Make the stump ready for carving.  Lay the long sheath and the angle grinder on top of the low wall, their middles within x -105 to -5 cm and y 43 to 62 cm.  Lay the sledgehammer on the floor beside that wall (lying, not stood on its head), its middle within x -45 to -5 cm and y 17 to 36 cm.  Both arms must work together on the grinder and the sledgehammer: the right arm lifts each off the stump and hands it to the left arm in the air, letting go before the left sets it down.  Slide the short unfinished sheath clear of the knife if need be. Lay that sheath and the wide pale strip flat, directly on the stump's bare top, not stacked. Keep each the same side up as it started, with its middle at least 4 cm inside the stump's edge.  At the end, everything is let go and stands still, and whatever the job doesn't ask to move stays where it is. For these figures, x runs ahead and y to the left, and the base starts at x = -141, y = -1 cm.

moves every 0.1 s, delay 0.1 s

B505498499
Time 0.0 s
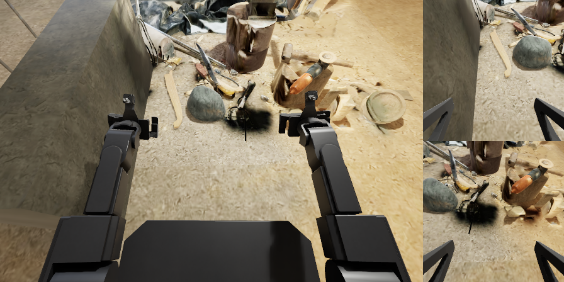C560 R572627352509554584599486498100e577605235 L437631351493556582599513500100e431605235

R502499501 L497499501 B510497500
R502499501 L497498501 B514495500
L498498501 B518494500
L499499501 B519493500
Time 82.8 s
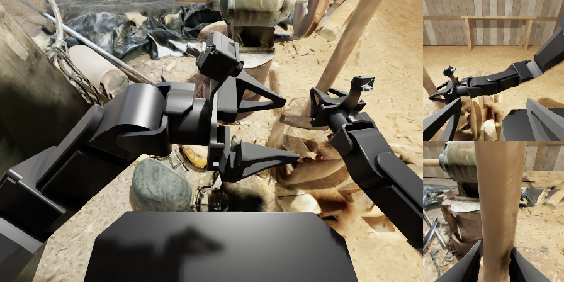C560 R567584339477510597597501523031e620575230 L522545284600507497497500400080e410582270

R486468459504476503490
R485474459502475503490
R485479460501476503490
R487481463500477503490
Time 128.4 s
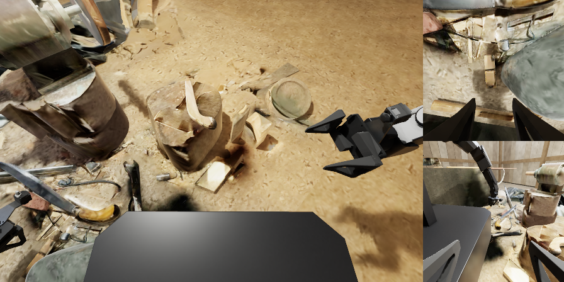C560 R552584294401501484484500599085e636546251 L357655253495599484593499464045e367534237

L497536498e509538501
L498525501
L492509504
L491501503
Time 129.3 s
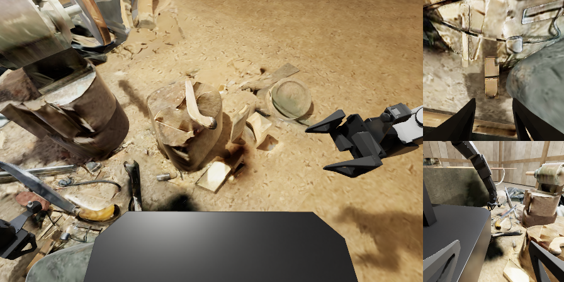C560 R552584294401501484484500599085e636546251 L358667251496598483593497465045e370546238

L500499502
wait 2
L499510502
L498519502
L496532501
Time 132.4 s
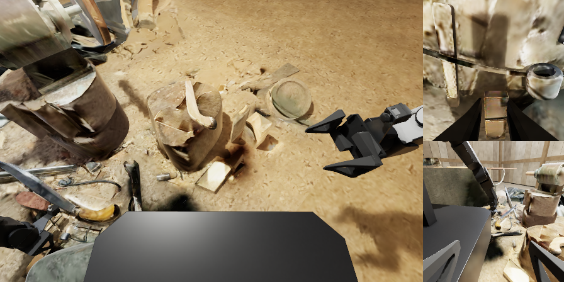C560 R552584294401501484484500599085e636546251 L357688252496599484594498465024e384570246

L498499502500500500478
L500500502500500500478
L499499503500500501478
L500499503
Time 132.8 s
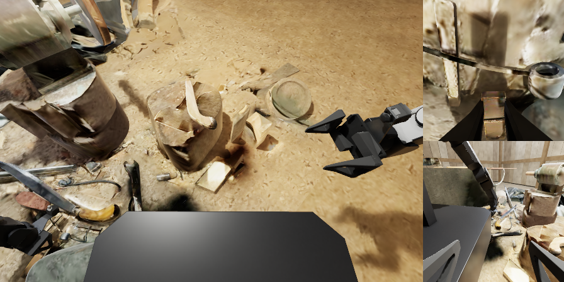C560 R552584294401501484484500599085e636546251 L356688252495599484594499465024e384570246

L501500503
hold
hold
hold
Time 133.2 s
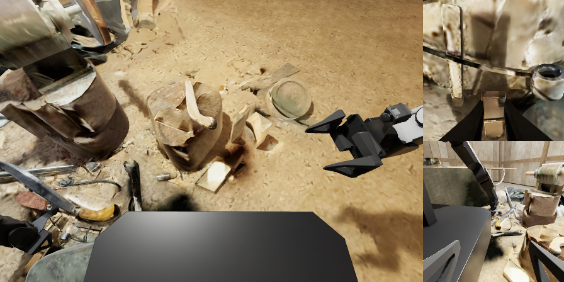C560 R552584294401501484484500599085e636546251 L356688252495598483594499465024e382567245

hold
L500490501
L500479501
L501462502
L494450498
L499440501
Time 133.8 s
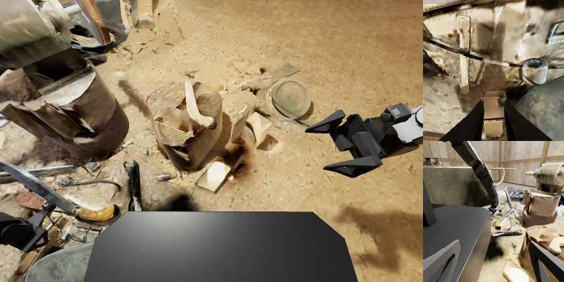C560 R552584294401501484484500599085e636546251 L354673254494598483594500466024e374553241

L507435504501502497490
L522438512501508496490
L533443518500512497490
L553459529501518497490
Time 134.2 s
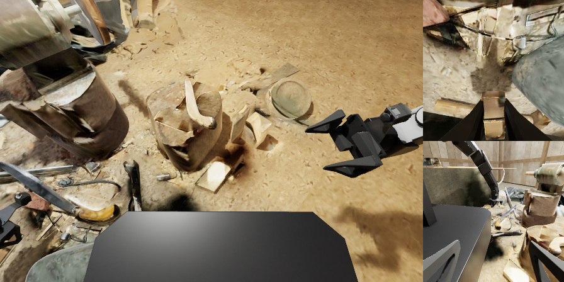C560 R552584294401501484484500599085e636546251 L357652255492598481591500458023e367536237

L564469539503521496490
L570477539502522495490
L566478538502522496490
L568480539502522496490
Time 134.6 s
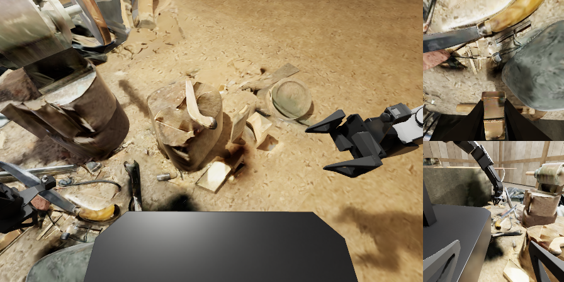C560 R552584294401501484484500599085e636546251 L378642269487598484575499433023e366531238

L569480538502522496490e505522509
L568481539502522496490e508527513
L566483538502522496490
L564486537501523497490
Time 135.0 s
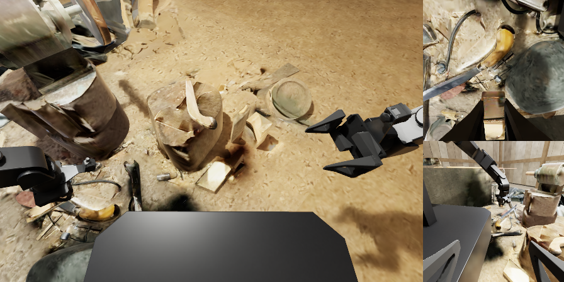C560 R552584294401501484484500599085e636546251 L402635284484598489550498413023e369540244

L562485541501523497490
L561489540501523497490
L559491540501523498490
L555494540500523499490
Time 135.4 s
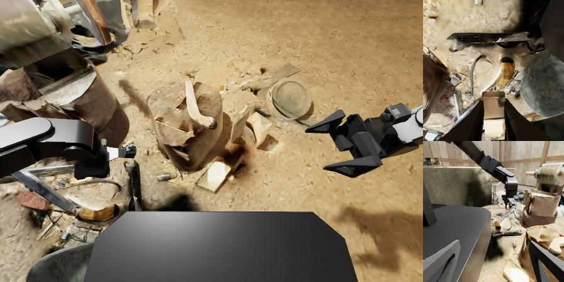C560 R552584294401501484484500599085e636546251 L430629302485599496512498401023e381550262

L553497543500522500490
L550500544501522501490e542502557
L550502544500522500490e547495558
L546501545500523502490
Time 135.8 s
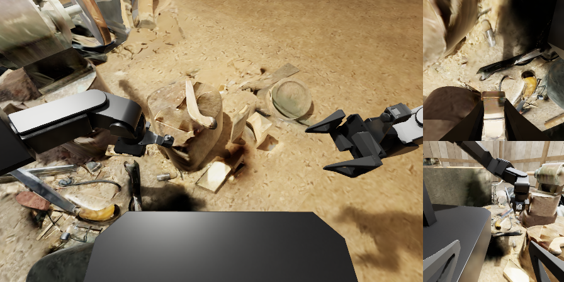C560 R552584294401501484484500599085e636546251 L449628316485599501480498402023e396554280

L546503547500522502490
L546504543499520501490
L543504542500518501490
L534505534499515501490
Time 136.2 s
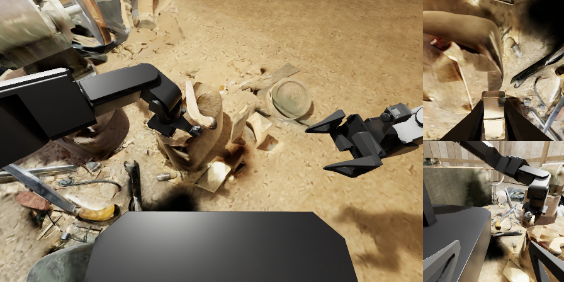C560 R552584294401501484484500599085e636546251 L471629336487599508445500417023e419552298

L528506527499511501490
L515517517499506501490e533490515
L506527508499502501490e525494510
L493527503500501504490
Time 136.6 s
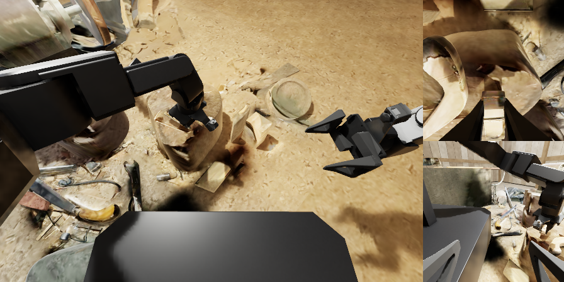C560 R552584294401501484484500599085e636546251 L479634342488599510437500423023e431550304

L494523498
L497517499
L498517495
L498512496
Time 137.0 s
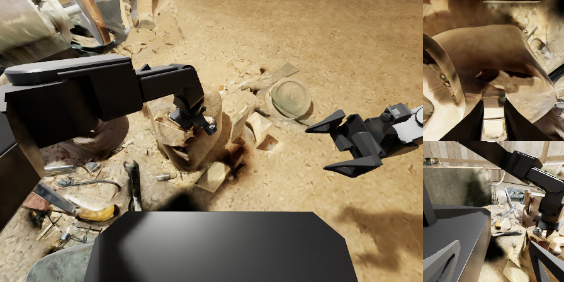C560 R552584294401501484484500599085e636546251 L478640343487599510437499422023e435551305

L497508496
L497505497
L498505497
L498505497
L498505497
L499504497
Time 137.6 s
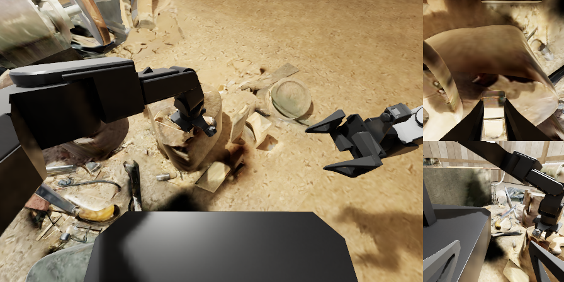C560 R552584294401501484484500599085e636546251 L478641342487599509437499422023e435551305

L500502498
hold
hold
L500501499500500500520
L500501499500500500520
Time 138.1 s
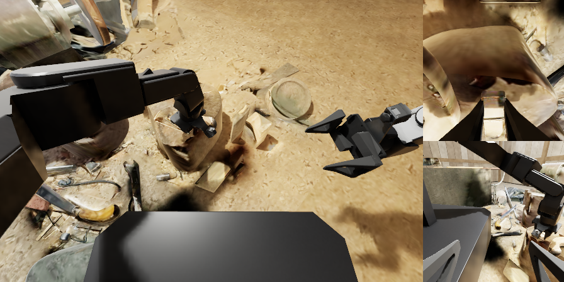C560 R552584294401501484484500599085e636546251 L478642342486599509437498422024e435552305

L500501499499500500518
hold
L500499502
hold
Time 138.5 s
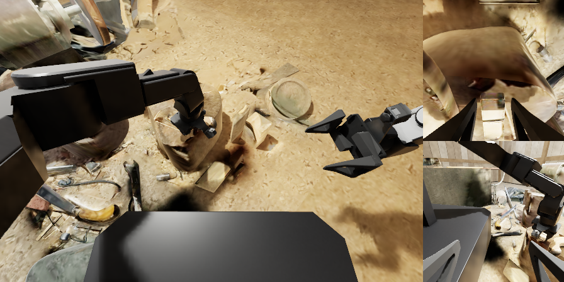C560 R552584294401501484484500599085e636546251 L478642342486599508437498422042e435552305

hold
L500490501
L500482500
L501470499
L503459501502499497500
L497459499502497498500
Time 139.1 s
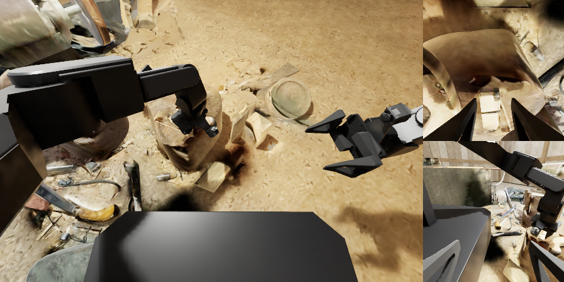C560 R552584294401501484484500599085e636546251 L479632340485599507439496421042e432549305

L495464493501497498500e476482499
L496470487501497498500e477481499
L491470487503498501500
L493478487
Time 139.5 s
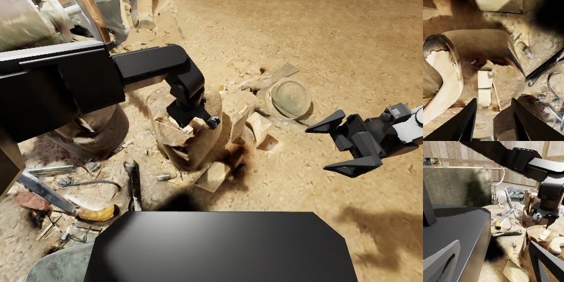C560 R552584294401501484484500599085e636546251 L478621336485599507444497417042e426545304

L496483488500500499500
L499488494
L497493500
L496496500
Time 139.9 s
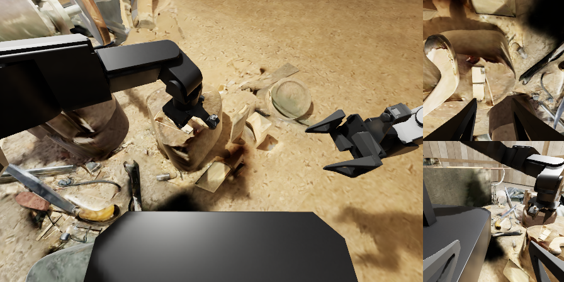C560 R552584294401501484484500599085e636546251 L478618333486599506444497417042e422542304

L496497500
L496497500
L496497500
L498497501
L500497501
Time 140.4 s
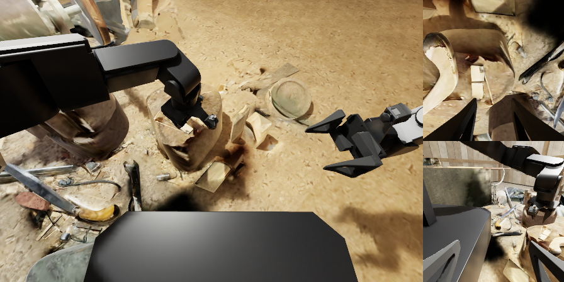C560 R552584294401501484484500599085e636546251 L477617333486599506444497417042e421542303

hold
hold
hold
hold
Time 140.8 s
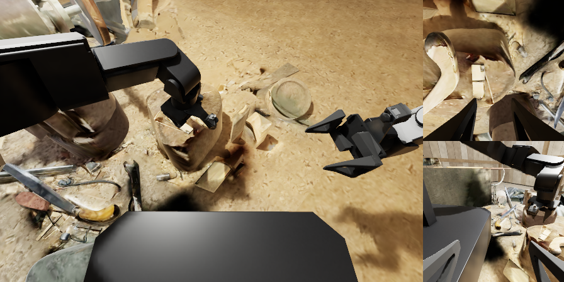C560 R552584294401501484484500599085e636546251 L477617333486599507444498417042e421542304

hold
hold
hold
hold
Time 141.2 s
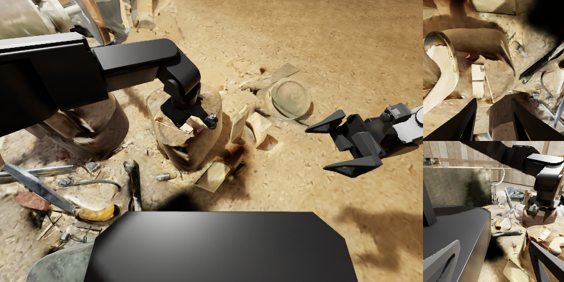C560 R552584294401501484484500599085e636546251 L477617333486599507444498417042e421542303

hold
hold
hold
hold
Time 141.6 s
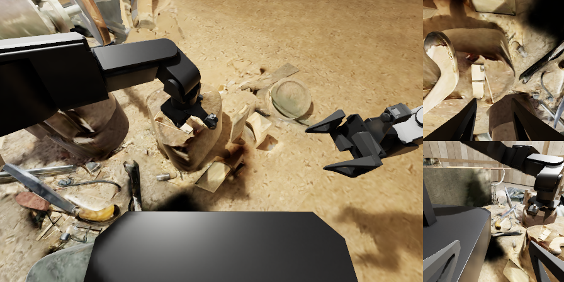C560 R552584294401501484484500599085e636546251 L477617333486599507444498417042e421542303

hold
hold
hold
hold
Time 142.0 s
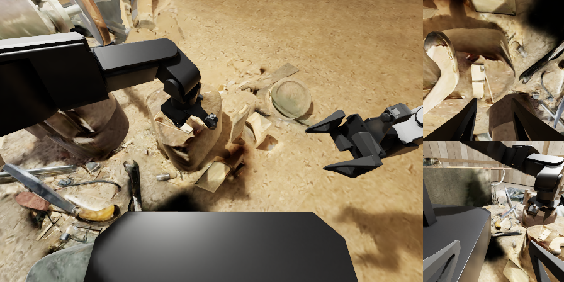C560 R552584294401501484484500599085e636546251 L477617333486599507444498417042e421542303

done
